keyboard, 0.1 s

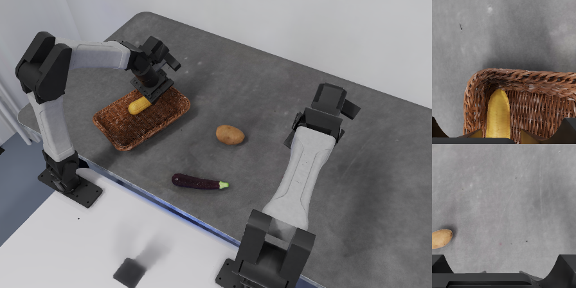R 216 692 471, 23 83 51, 79 14 -59, 47. L -232 836 804, 8 90 44, 70 26 -66, 56. Camera 895, 0 81 59, 100 0 0

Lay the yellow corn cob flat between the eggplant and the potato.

R> x1
